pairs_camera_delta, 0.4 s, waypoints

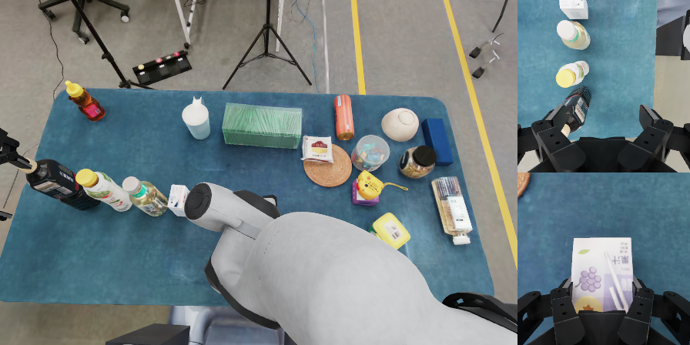R 29 155 780, 43 32 85, 3 93 -37, 55. L -430 31 494, -1 38 93, -7 92 -38, 85. Camera 839, 1 -37 -93

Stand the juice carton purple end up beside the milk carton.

R: position x=-46 y=-93 z=-75 rotation rx=+0.8 ry=-25.0 rz=+11.2 grip=-40 | L: position x=+0 y=+0 z=+0 rotation rx=+0.0 ry=+0.1 rz=+0.1
